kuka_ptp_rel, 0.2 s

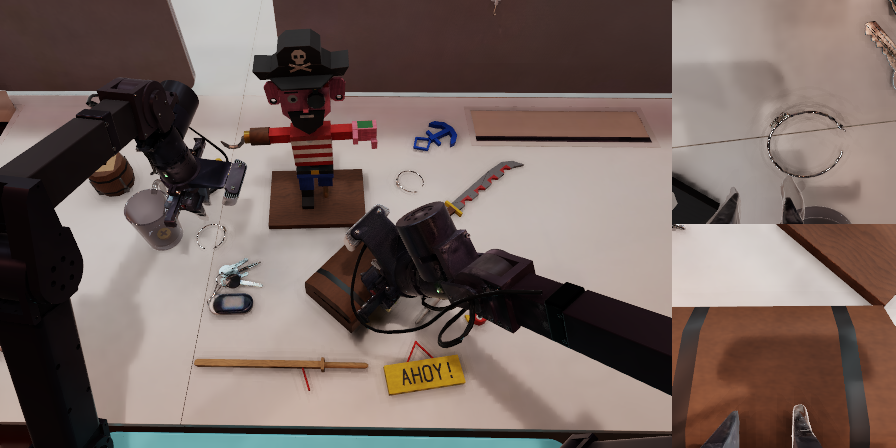R joints 38 81 47 -14 -5 -9, 287 -61 80, 43 47 -77, 75 -67 1, 24. L joints -8 120 103 -68 5 90, 418 232 64, 2 -10 -99, -99 13 -4, 21. Camera -21 -14 690, 54 2 -84, 2 -100 -1

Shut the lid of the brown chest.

R: PTP_REL {A1 -0.02, A2 1.40, A3 -1.05, A4 2.47, A5 0.02, A6 -0.01}
R: GRIP(25.8)
L: GRIP(20.2)
